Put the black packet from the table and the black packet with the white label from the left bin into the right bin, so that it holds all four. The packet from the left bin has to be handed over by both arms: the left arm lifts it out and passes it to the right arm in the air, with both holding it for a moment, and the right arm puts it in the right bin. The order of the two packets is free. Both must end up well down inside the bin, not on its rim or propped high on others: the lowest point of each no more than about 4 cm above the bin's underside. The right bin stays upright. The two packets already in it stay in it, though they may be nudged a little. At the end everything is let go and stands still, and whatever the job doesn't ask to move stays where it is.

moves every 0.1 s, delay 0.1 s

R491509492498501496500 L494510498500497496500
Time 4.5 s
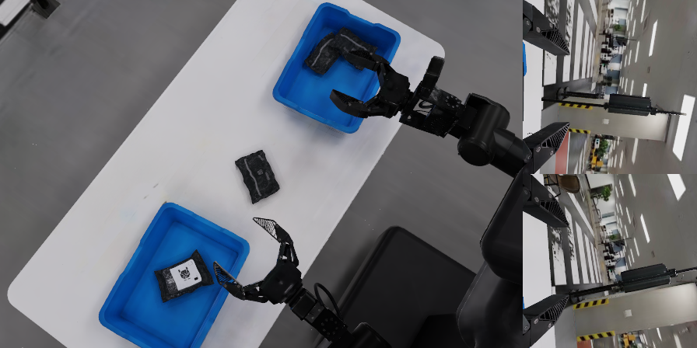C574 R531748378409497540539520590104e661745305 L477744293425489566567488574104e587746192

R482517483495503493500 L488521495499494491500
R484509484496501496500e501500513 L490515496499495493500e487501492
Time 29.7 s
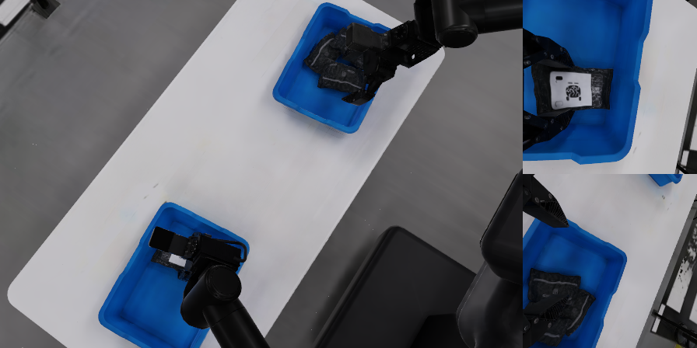C574 R543791391449586504505498600104e648697380 L450818290464592512531500595064e512733215

R496494486501495502500 L503475503499506501490
R496494487501495502500 L506469508500509502490
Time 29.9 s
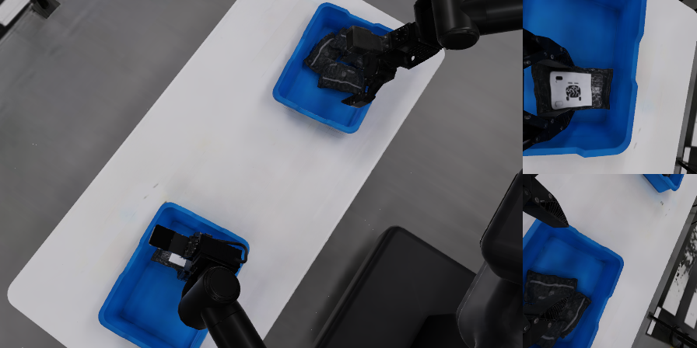C574 R542789389447585503501497600104e648697380 L451814291464592513535501594064e511732213

R496494488501495501500 L509468510500512502490
R496495489500496501500 L509472511500512502490
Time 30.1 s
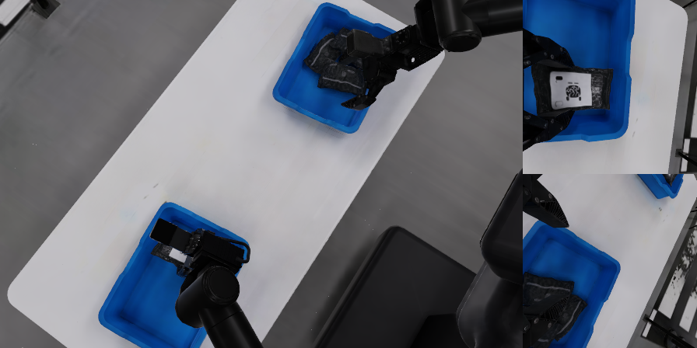C574 R541788386446584502498496600104e649696380 L453808292464592516542501591064e509731211

R495493488500496502500 L511474514500512502490
R495492487501496502500 L516476517500514502490
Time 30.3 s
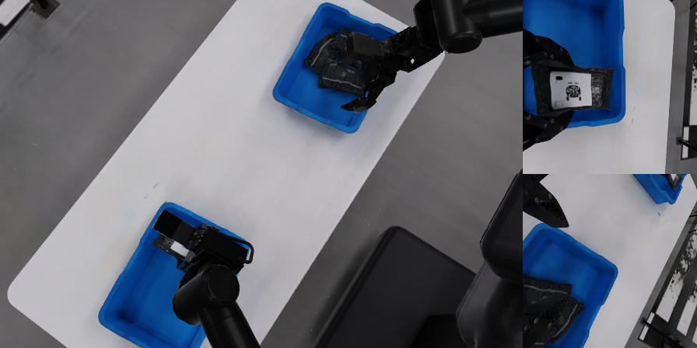C574 R540787384445584500495496600104e649696380 L455802295464592519549501587064e508729211

R496493488501497501500 L514480515500512502490
R496493488501496501500 L516483515499512502490
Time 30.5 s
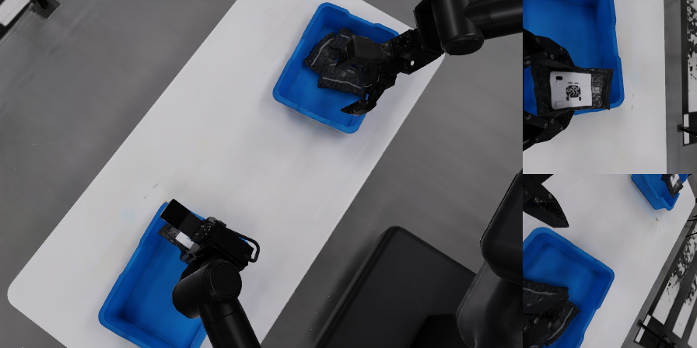C574 R539785381444583499492496600104e649696380 L458797299465591522557502582064e507728211

R494491487501495502500 L520483519499514503490
R495492489500496502500 L516486517500512502490
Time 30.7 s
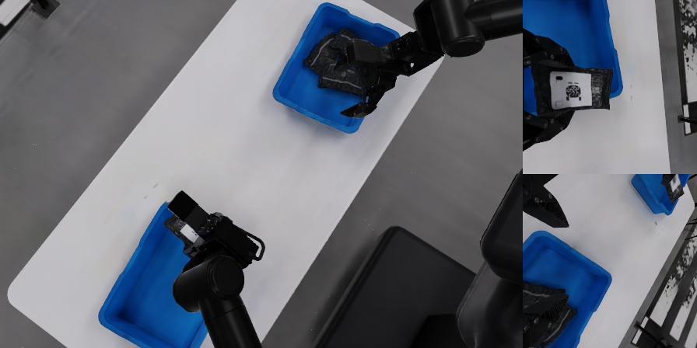C574 R538784379444583498490495599104e649696380 L461794302466591525564503576064e506727212

R495491487500496502500 L518488519500513502490
R494489485501496502500 L521488521499516503490
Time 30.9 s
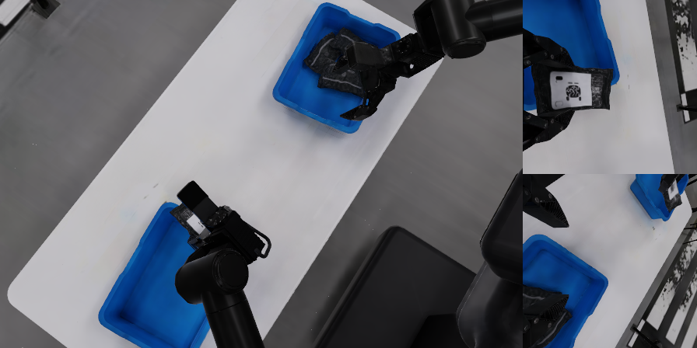C574 R537782376443582497487495599104e649695380 L465791305467590528571504570064e505726213

R495492490501497502500 L517491517500511501490
R495493490501496502500 L515493516500511502490
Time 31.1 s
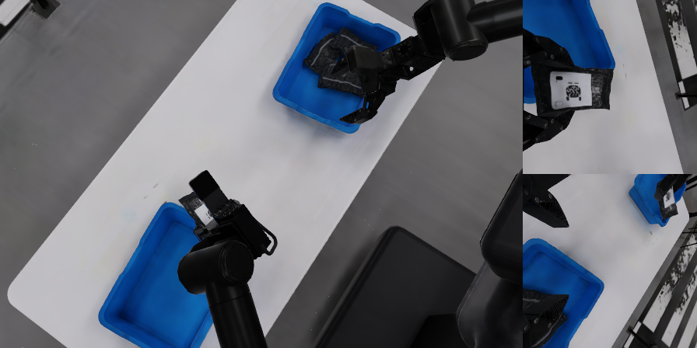C574 R536780374442581496484494599104e649695380 L469789309469590531578505563064e504725215

R494491487501495502500 L521492520499516502490
R494491485501494502500 L525491524499519502490
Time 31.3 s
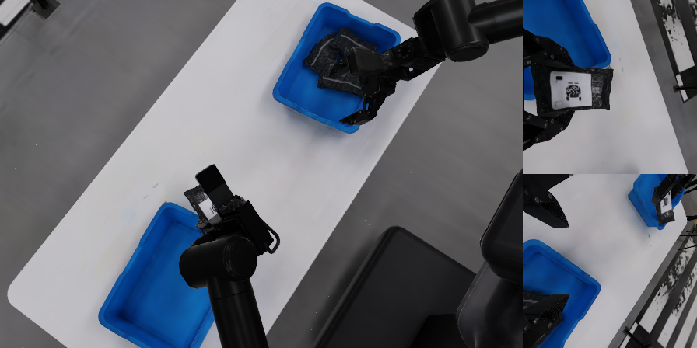C574 R535779372441580495482492598104e649695380 L472788313471590534583506556064e503724217

R494492487501494503500 L521491522500518503490
R495494489501494503500 L521493521500518503490
